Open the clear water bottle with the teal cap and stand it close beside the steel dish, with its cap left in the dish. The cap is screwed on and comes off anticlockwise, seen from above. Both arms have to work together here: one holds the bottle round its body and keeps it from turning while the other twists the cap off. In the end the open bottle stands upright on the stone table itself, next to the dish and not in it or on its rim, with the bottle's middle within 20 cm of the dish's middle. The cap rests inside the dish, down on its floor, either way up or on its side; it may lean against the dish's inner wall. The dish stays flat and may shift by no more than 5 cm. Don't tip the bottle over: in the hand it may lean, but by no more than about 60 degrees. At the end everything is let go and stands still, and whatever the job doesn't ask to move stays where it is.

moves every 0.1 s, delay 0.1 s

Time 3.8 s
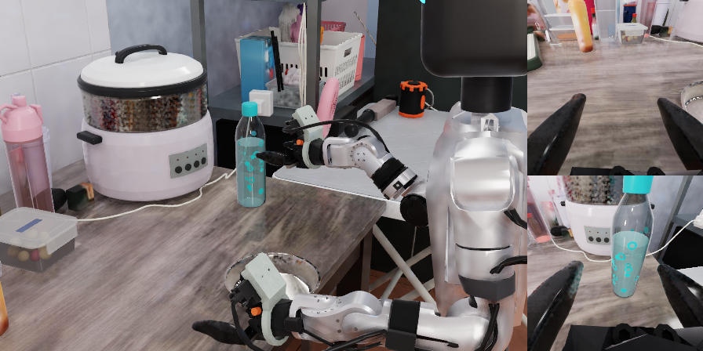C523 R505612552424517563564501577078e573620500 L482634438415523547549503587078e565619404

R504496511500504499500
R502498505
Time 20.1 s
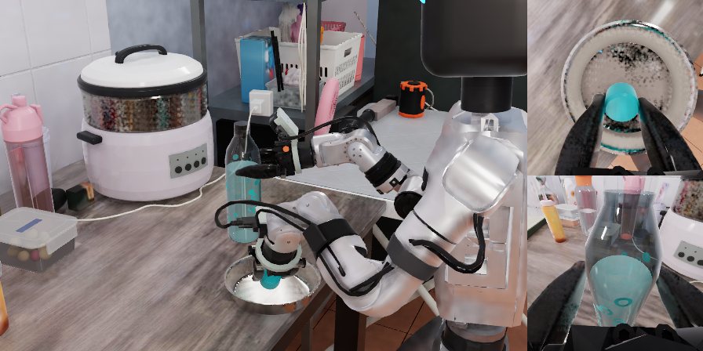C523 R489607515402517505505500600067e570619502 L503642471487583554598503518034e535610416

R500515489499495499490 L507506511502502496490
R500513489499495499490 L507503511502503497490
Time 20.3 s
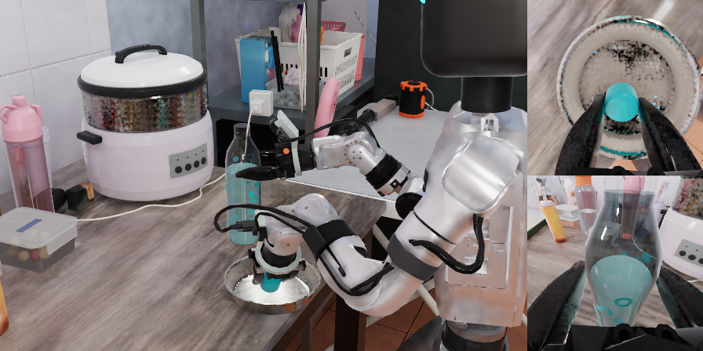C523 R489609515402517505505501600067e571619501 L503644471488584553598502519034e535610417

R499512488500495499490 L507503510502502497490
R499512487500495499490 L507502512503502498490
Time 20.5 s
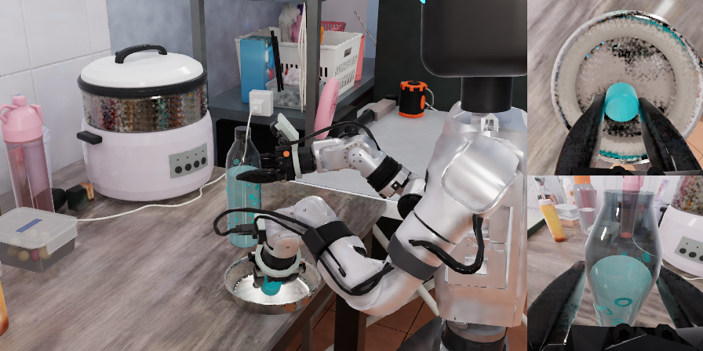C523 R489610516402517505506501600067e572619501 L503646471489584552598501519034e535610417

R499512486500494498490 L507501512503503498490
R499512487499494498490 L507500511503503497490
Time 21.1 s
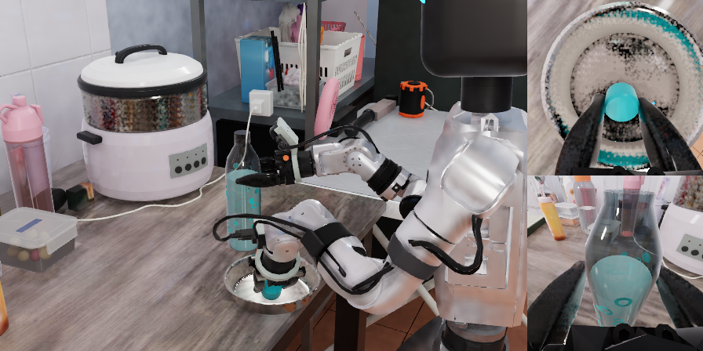C523 R489612516402517505505501600067e572620500 L503648472490585552598500520034e536611419

R500507487500495499490 L506495510504503499490
R500507487500495499490 L506495510504503499490
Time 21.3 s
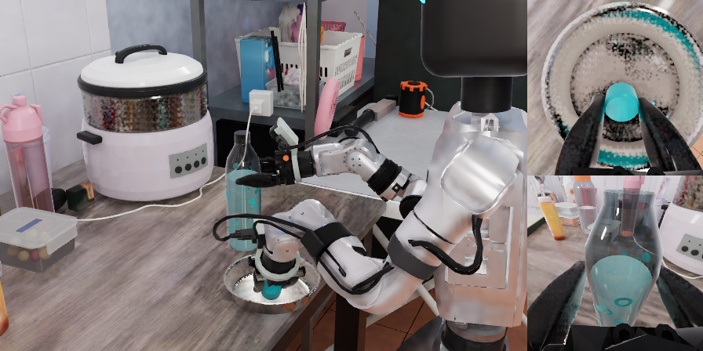C523 R489612515402517505505501600067e572620500 L504648472490585552598500520034e536611419

R500505489499495499490 L505496508503503499490
R500502493499497499490 L503497505
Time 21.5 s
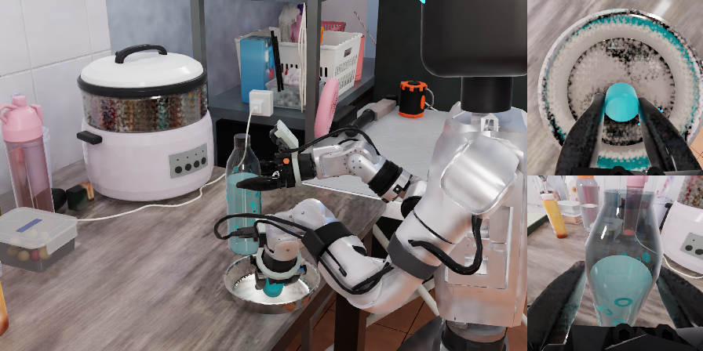C523 R489613514402518503503501600067e573620500 L504647473491584553598499519034e536611419

R500502497 L502498503
R500502498 L501498502
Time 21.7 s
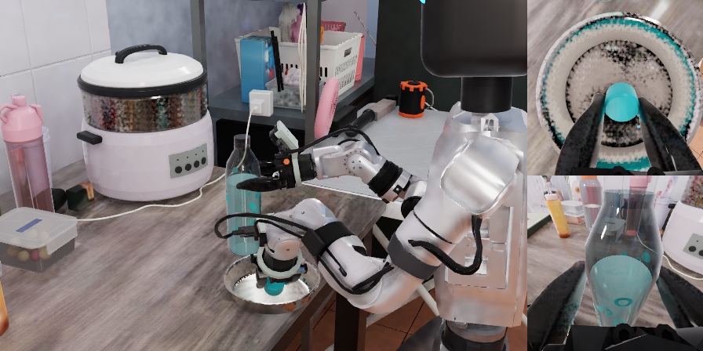C523 R489613513402518502502501600067e573620500 L505647474491584554598499518034e536611419

R500502499
R500502499
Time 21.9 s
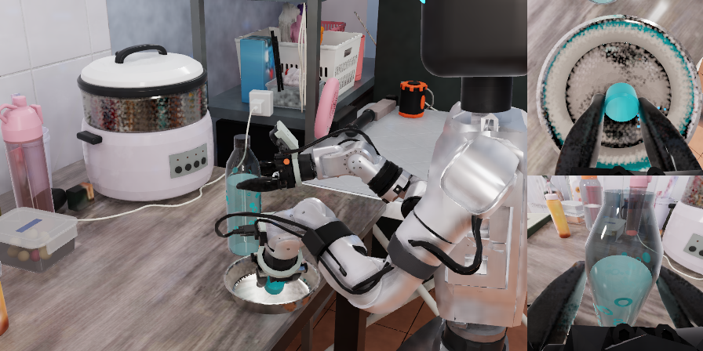C523 R489613513402518501502501600067e573620500 L505647474491583555598499518034e536611419

hold
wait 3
R500501499500500500514 L500500499500500500522
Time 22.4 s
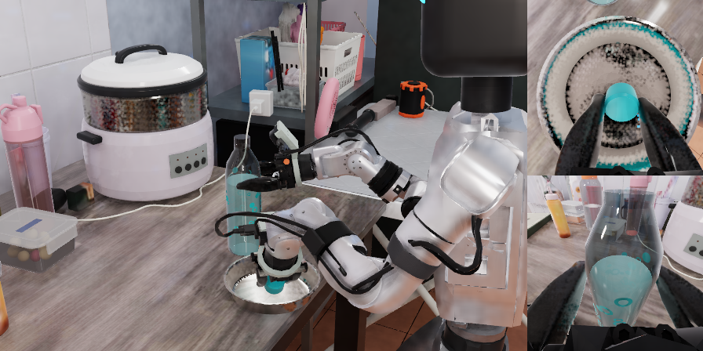C523 R489613513402518501502501600067e573620500 L505647474491583555598499517034e536611419

R500501499500500500512 L500500500500500500522
R500501500500500500509 L500500500500500500517
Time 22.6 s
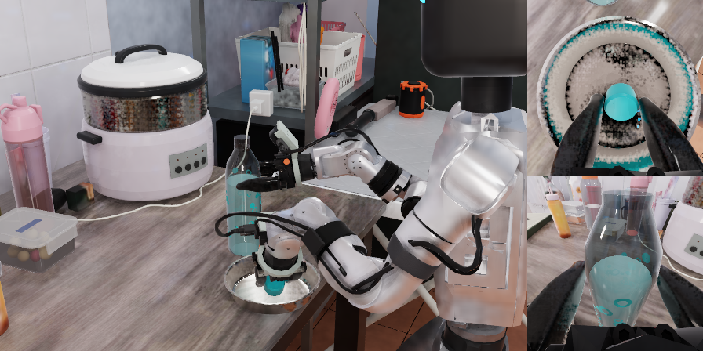C523 R489612512401517501501501600072e573620500 L505647474491583555598499517046e536611419

R501503502
R501503502
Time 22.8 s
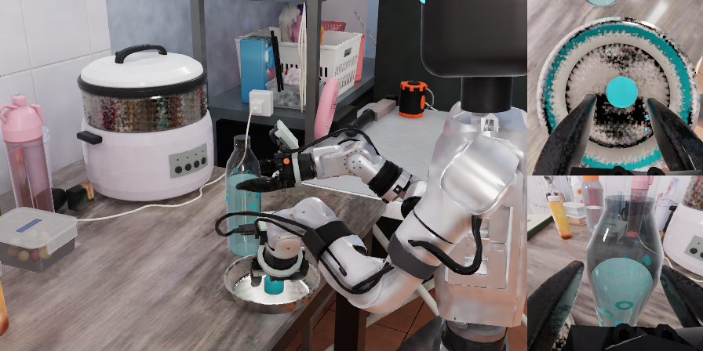C523 R489612512401517501501500600077e573620500 L505646475491583555598499517055e536611419

R500503502
R500503502
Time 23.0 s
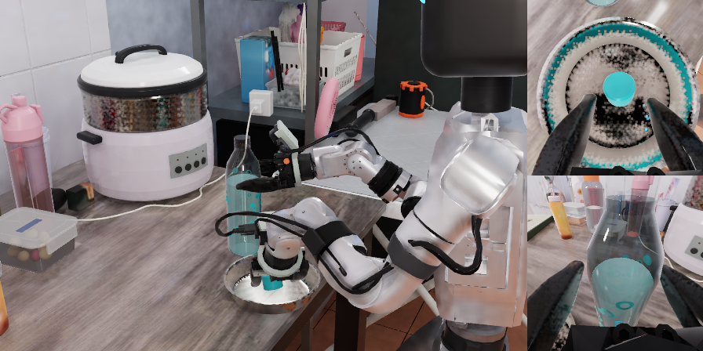C523 R489612512401517501501501600077e573620500 L505646475491583555598499517055e536611419

R509497501 L500493495
R517490501 L501485491
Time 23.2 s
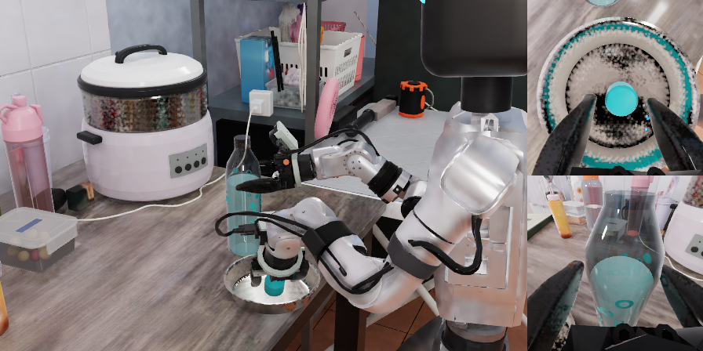C523 R489613512402517501501501600077e573620500 L505646474492583555598498517055e536611419

R531479500 L501472484502500500500
R541472500 L500464479503500501500
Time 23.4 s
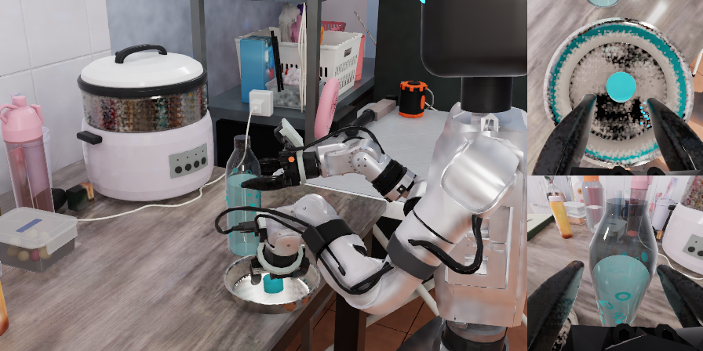C523 R492611512402517501501501600077e575620500 L505643472492583555598498517055e535610417

R535477499 L497467478505499501500
R524486499 L497473483507500501500
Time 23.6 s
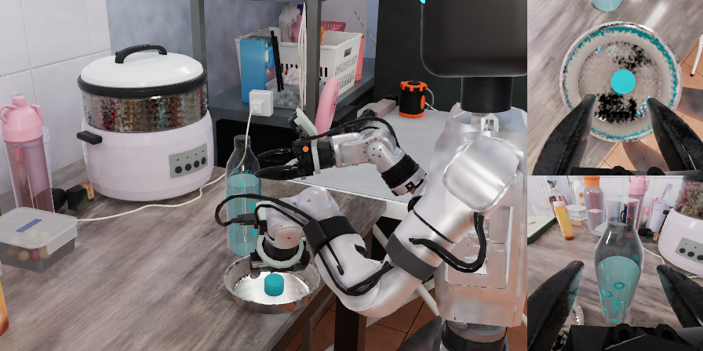C523 R499605512401517501501501600077e577620501 L505637468491582556598499517055e533609414

R514494501 L496480486507500500500
R511497501 L496485487506500500500
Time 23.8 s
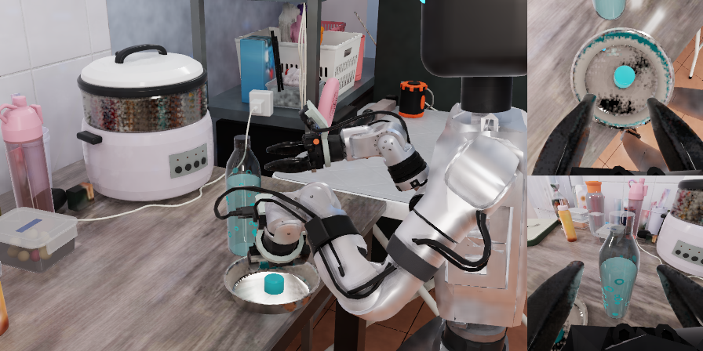C523 R502602512401516501501501600077e578620502 L504633465491580559598499517055e533608410

R509499502 L497488490505500501500
R506500501 L497490491504499501500
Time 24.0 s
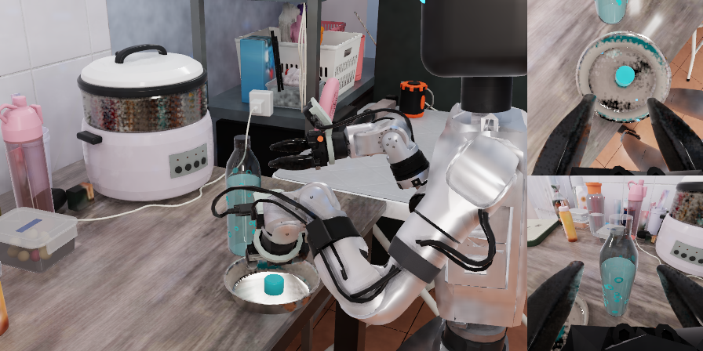C523 R504601512401516501501501600077e578620502 L504631464491578562599498517055e533607408

R503502502 L497491493503499501500
R502503501 L496493492503499501500
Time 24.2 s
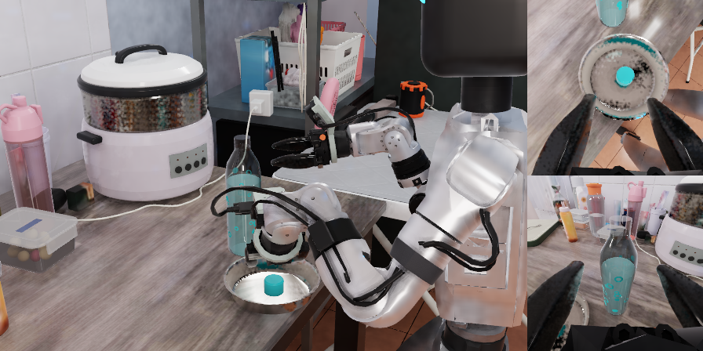C523 R505601512401516501501501600077e578620502 L503629462490576564599498517055e533607407

R501503502 L496494492
R501503502 L496494492502500500500
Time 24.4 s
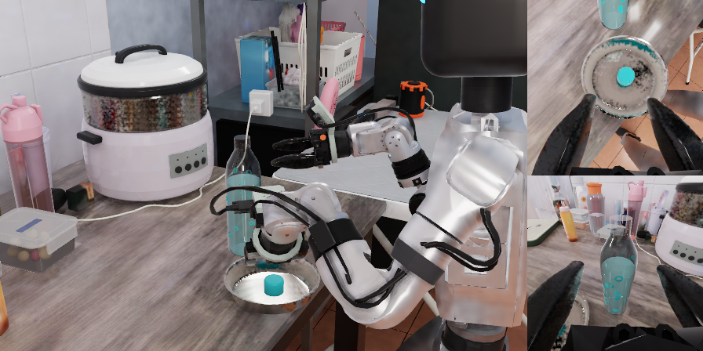C523 R505601512401516501501501600077e578620502 L503628461490575565598498517055e534607406

R501503502 L497494493502500500500
R501503501 L497496495
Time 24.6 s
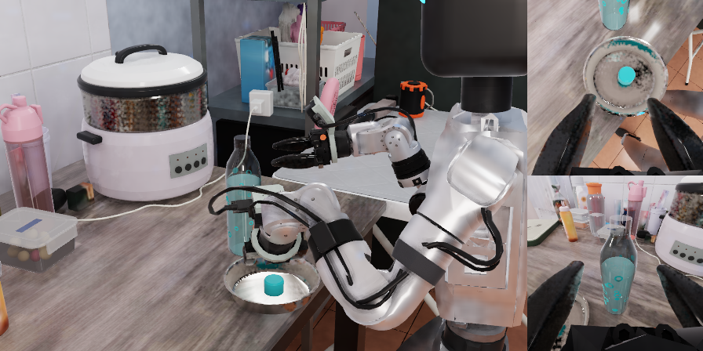C523 R505601512401516501501501600077e578620502 L503627461490575566599498517055e534607405

R501502501e504499504 L498499496
Re504498504 L498500497
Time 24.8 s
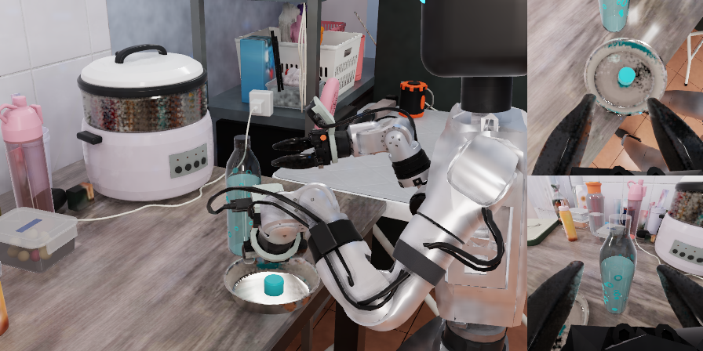C523 R505601512401517501501501600077e579620503 L503626460491574567599498517055e534607405

L498501497
L498501497
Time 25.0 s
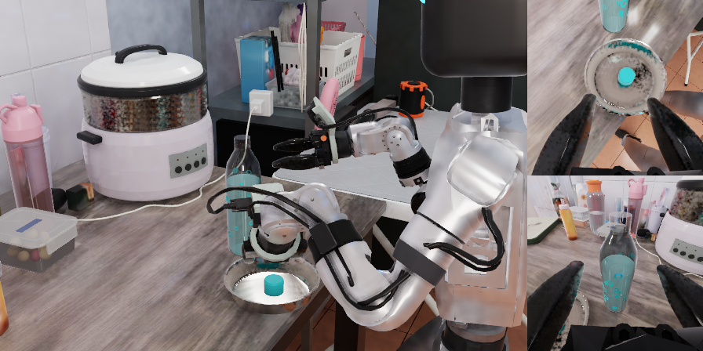C523 R505602512402517500501501600077e579620503 L503626460491574567599498516055e534607404

L498501497
L499501498
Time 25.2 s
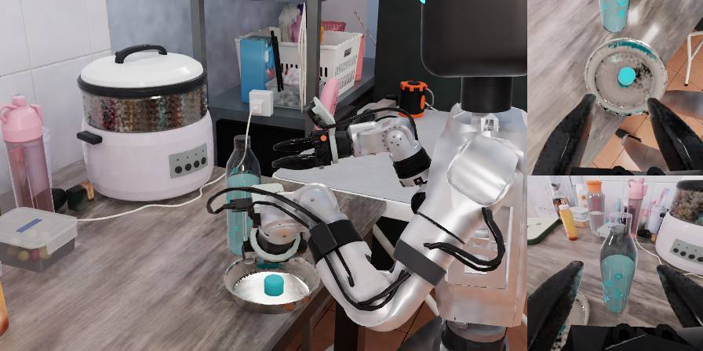C523 R505601512401517501501501600077e579620503 L502626460490574567599498517055e534607404

hold
hold
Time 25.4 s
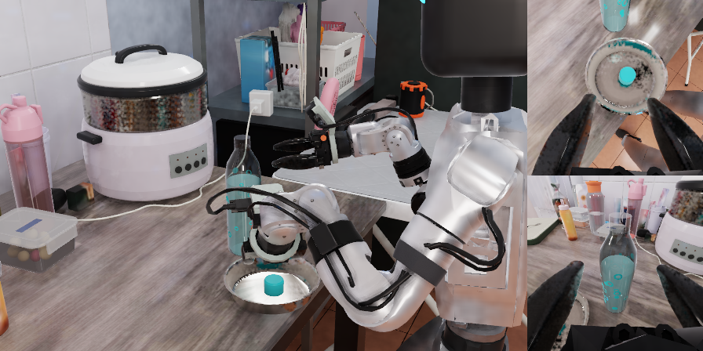C523 R505601512401517501501501600077e579620503 L502626460490574567599498517055e534607404

hold
hold
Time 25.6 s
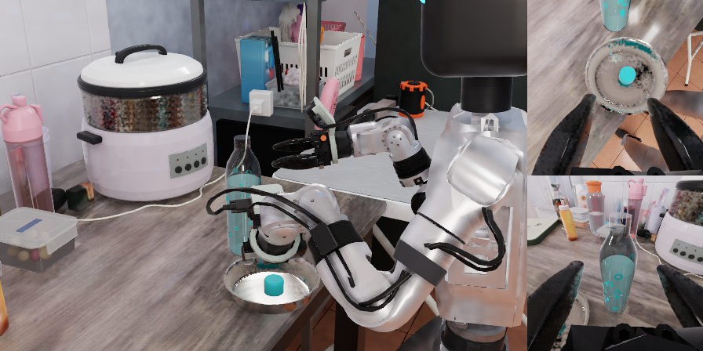C523 R505601512401517501501501600077e579620503 L502626460490574567599498517055e534607404

hold
hold
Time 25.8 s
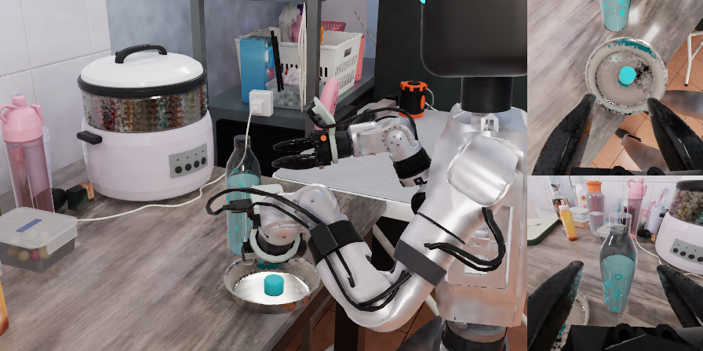C523 R505601512401517501501501600077e579620503 L502626460490574567599498517055e534607404

hold
hold
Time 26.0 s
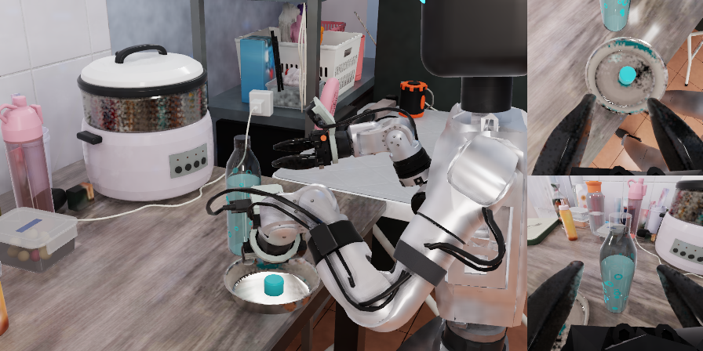C523 R505601512401517501501501600077e579620503 L502626460490574567599498517055e534607404

hold
hold
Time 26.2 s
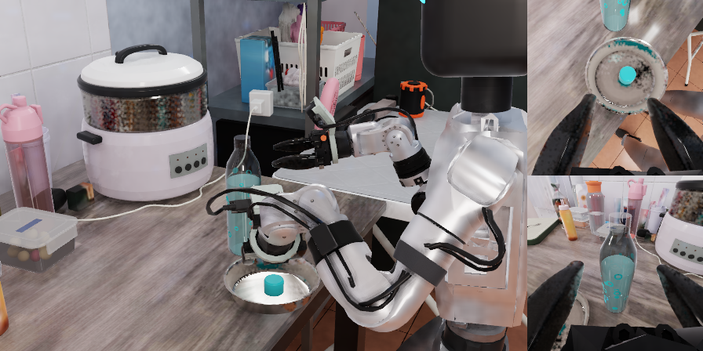C523 R505601512401517501501501600077e579620503 L502626460490574567599498517055e534607404

hold
hold
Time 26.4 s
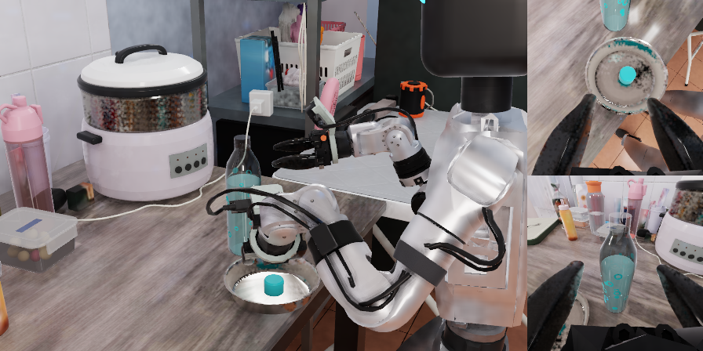C523 R505601512401517501501501600077e579620503 L502626460490574567599498517055e534607404

hold
hold
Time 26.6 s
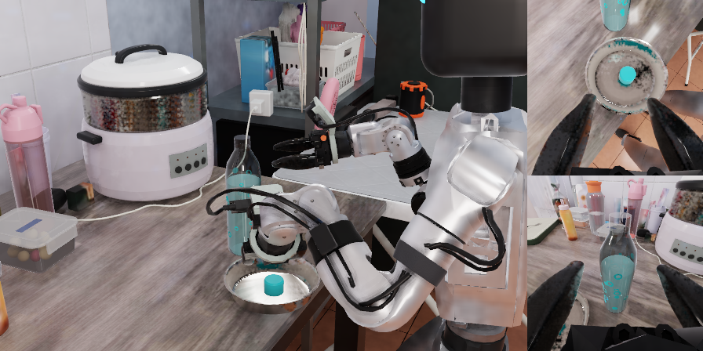C523 R505601512401517501501501600077e579620503 L502626460490574567599498517055e534607404

done
